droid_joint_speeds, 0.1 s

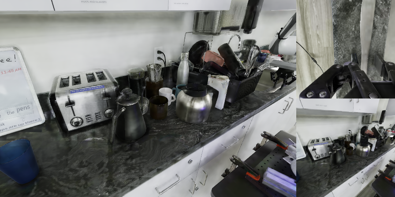R joints -38 31 -21 -109 15 139 22, 338 -535 161, 0 0 -100, 100 -2 0, 33. Camera 54 634 583, 75 -44 -50, -52 -85 -3

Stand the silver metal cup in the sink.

[0.12, -0.29, -0.13, 0.00, -0.15, -0.25, 0.10, 0.62]
